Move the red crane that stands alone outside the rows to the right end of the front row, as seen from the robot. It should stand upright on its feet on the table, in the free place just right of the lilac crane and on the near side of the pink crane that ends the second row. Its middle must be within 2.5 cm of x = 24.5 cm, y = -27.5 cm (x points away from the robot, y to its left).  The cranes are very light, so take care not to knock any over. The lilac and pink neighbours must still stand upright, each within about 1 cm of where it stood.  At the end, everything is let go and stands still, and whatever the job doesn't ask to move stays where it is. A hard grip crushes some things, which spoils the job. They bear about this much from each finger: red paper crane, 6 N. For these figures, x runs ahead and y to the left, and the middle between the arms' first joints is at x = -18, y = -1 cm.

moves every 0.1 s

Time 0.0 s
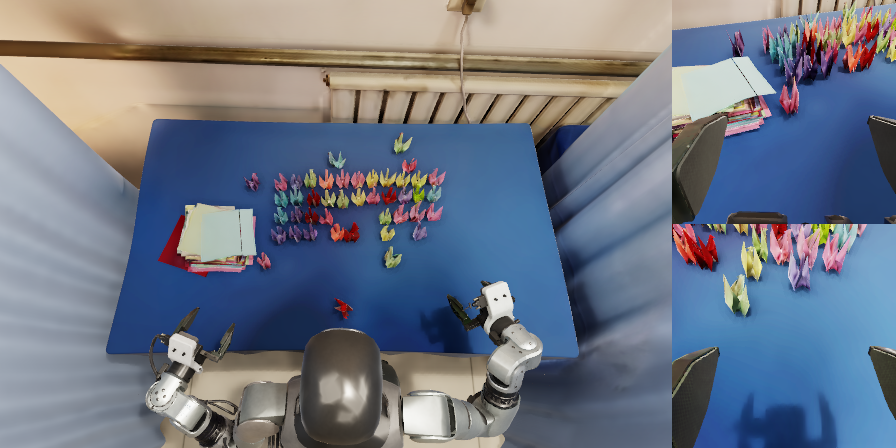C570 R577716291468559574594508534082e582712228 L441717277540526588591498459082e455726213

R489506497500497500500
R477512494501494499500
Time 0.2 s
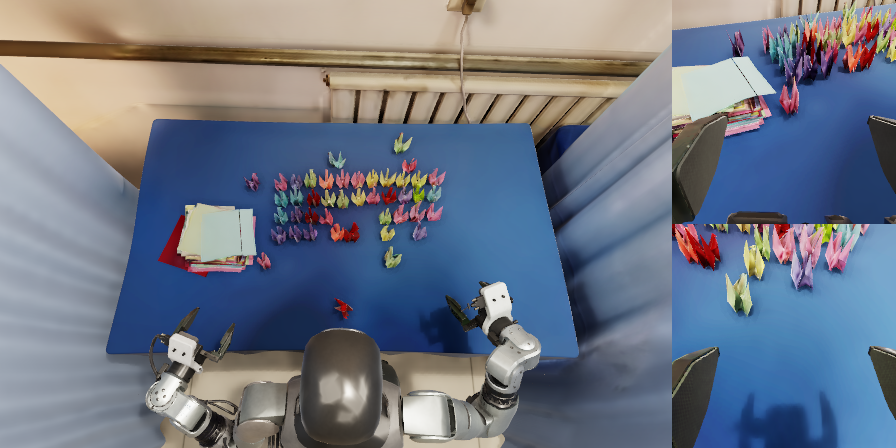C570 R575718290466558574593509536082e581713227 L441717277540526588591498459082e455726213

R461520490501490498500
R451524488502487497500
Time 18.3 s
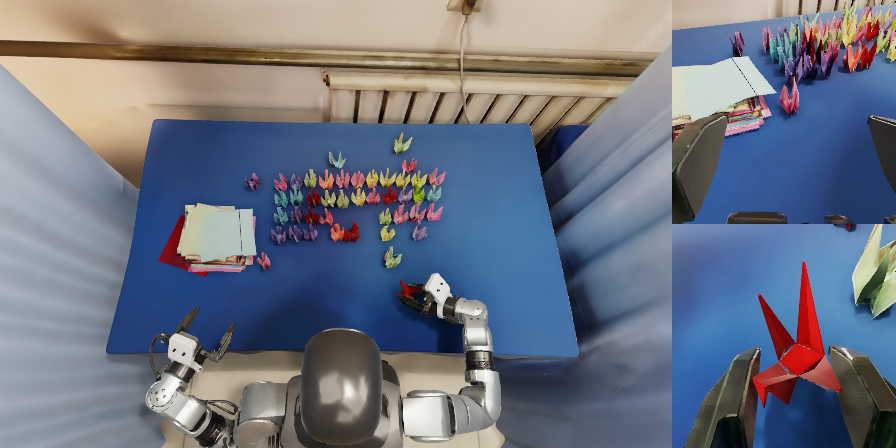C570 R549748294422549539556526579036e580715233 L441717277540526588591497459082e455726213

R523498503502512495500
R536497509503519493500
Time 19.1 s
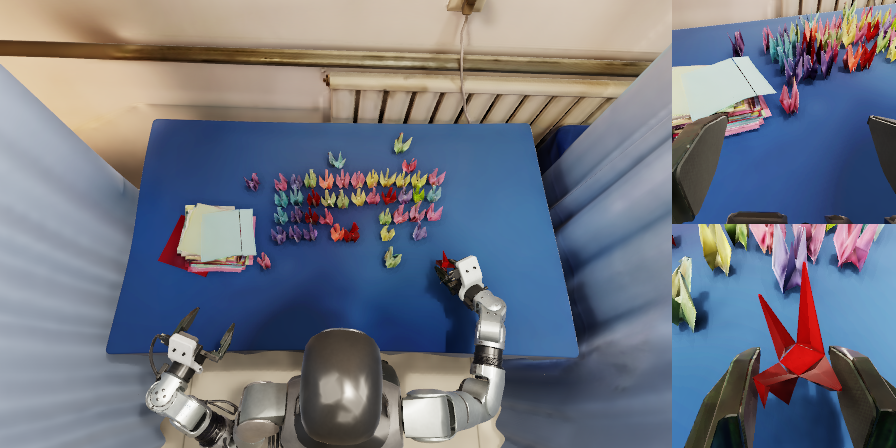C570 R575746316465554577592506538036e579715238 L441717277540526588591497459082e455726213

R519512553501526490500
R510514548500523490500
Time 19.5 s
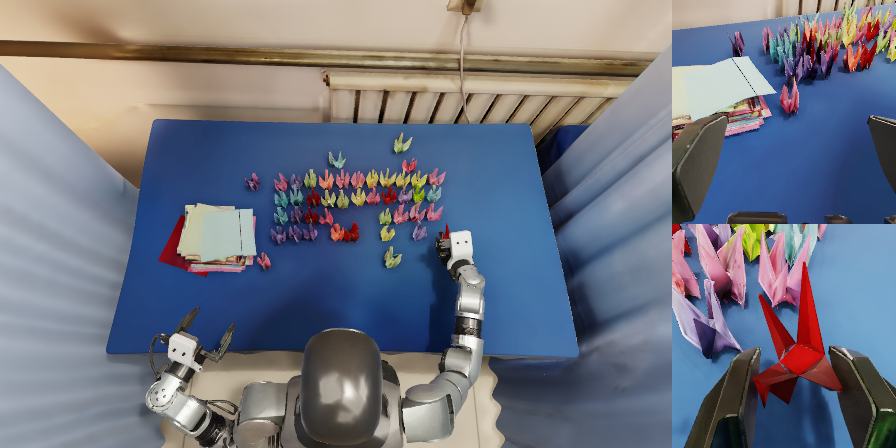C570 R578749334491554584599498512036e572716252 L441717277540526588591497459082e455726213

R500522519498504496500
R500519510499500496500
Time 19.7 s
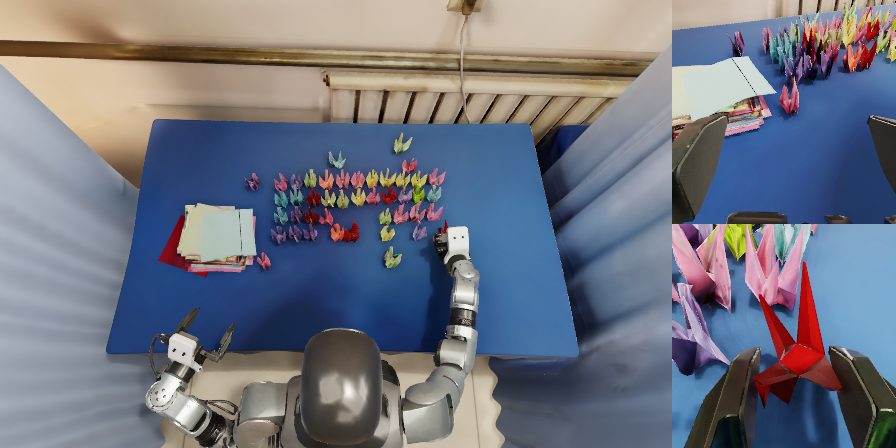C570 R579753337494555583600497509036e570716256 L441717277540526588591497459082e455726213

R497515504499499497500
R497507502500498497500
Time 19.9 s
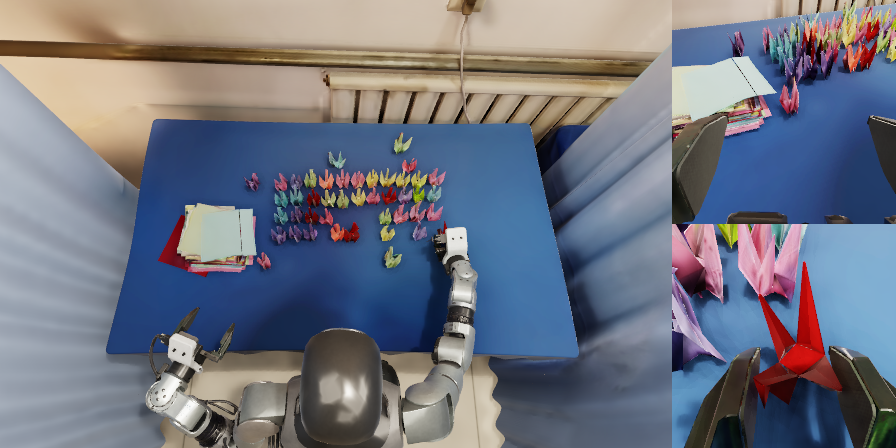C570 R579755337495556583600497508036e569715257 L441717277540526588591497459082e455726213

R495501503501498498500
R495498504501498498500
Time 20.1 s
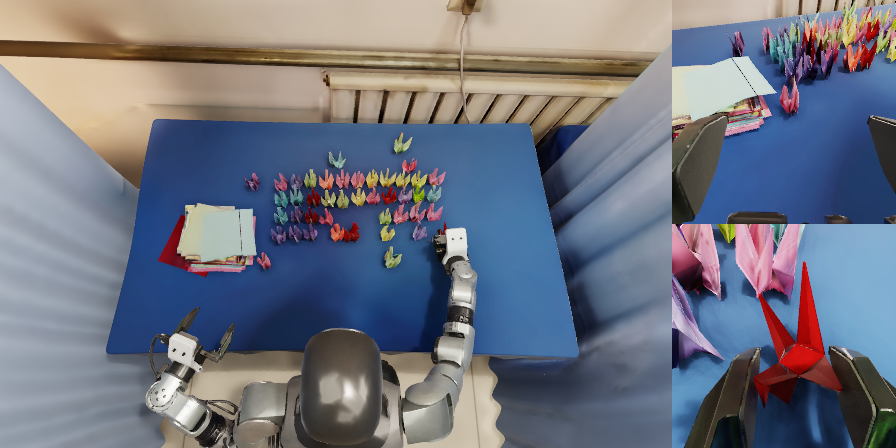C570 R579756337496556583600496508036e569715257 L441717277540526588591497459082e455726213

R494498504501498498500
R495498503501498498500
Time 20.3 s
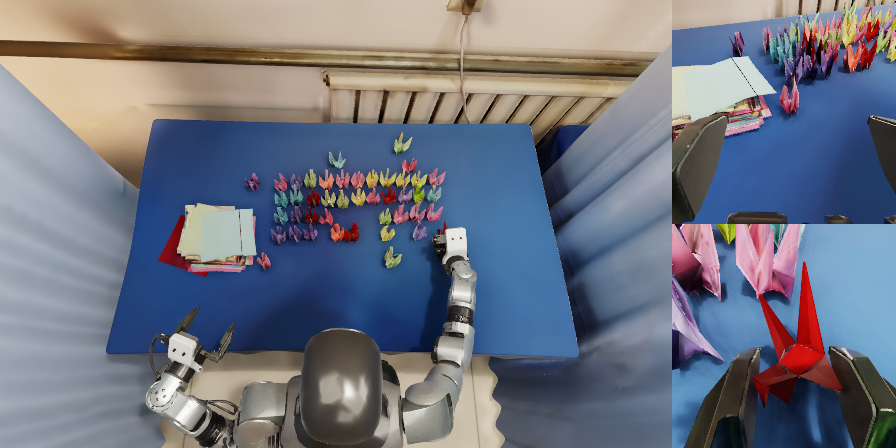C570 R579756337496556583600496508036e569715257 L441717277540526588591497459082e455726213

R495498503501497498500
R496498503
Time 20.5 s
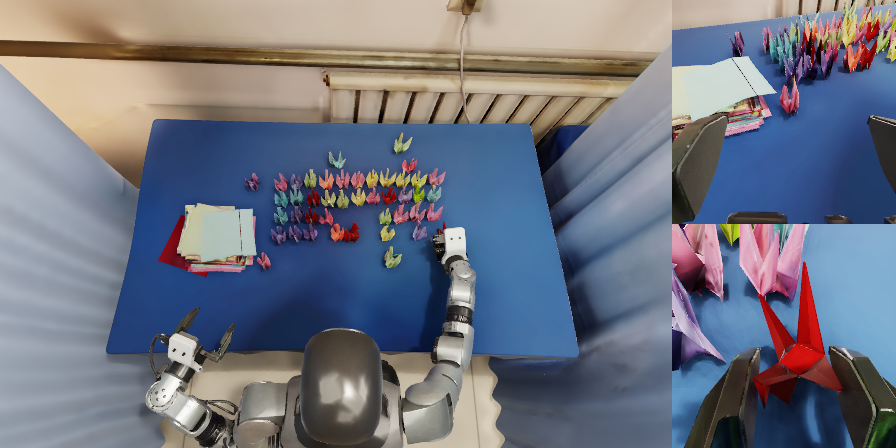C570 R579756337496556583599495509036e568715257 L441717277540526588591497459082e455726213

R497498502
hold
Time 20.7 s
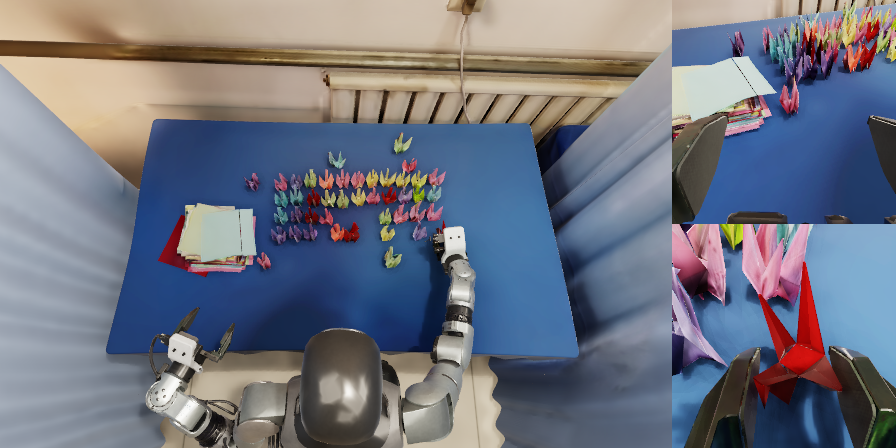C570 R579755338495555583599494509036e568715257 L441717277540526588591497459082e455726213

hold
hold
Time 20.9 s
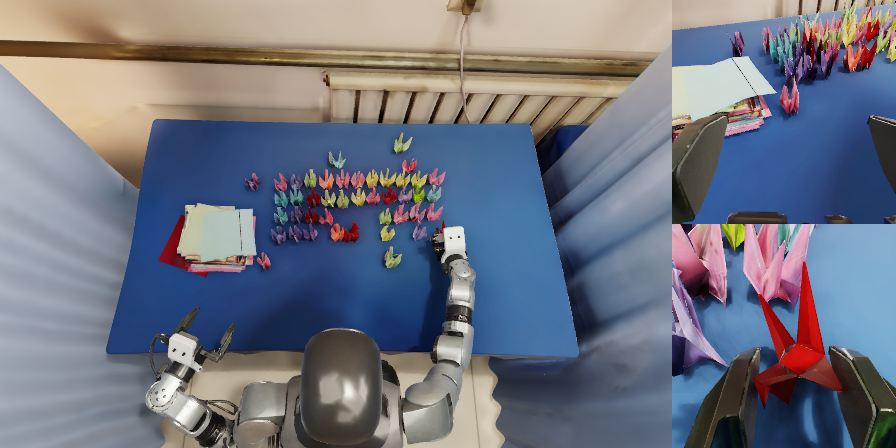C570 R578755338495555583599494510036e568715257 L441717277540526588591497459082e455726213

hold
R500500499500500500512
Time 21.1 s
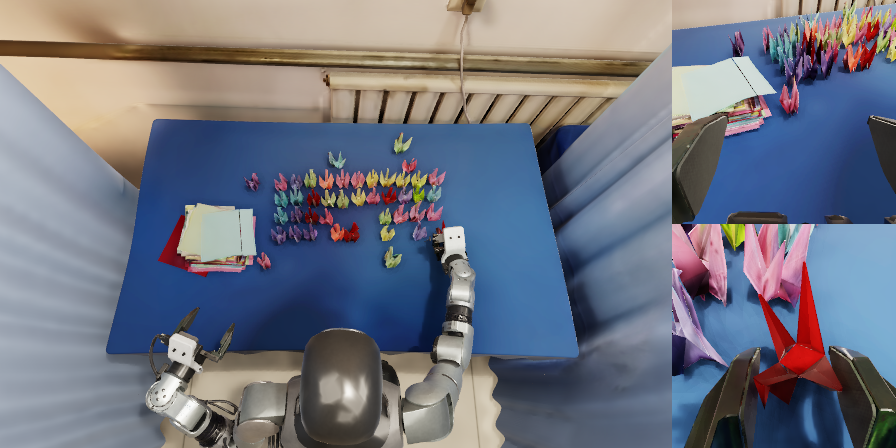C570 R578755338495555583599494510039e568715257 L441717277540526588591497459082e455726213

R500500499499500500512
R500499496499500501507
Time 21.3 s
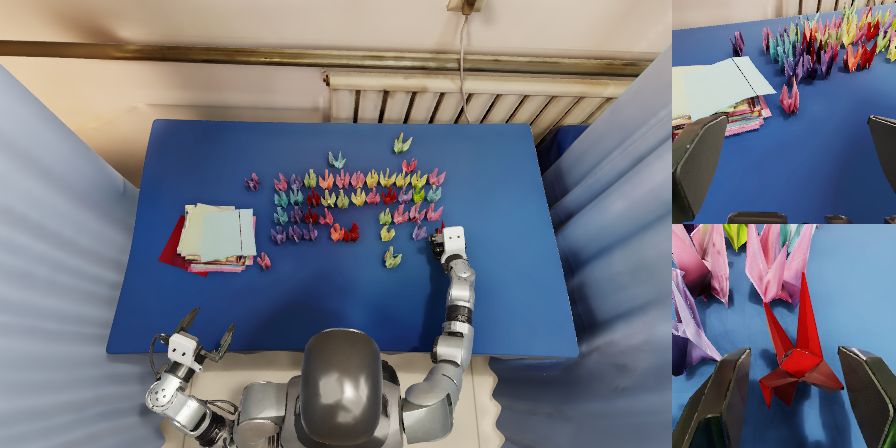C570 R578755337495556583599494510047e569715257 L441717277540526588591497459082e455726213

R501497493
R502492490
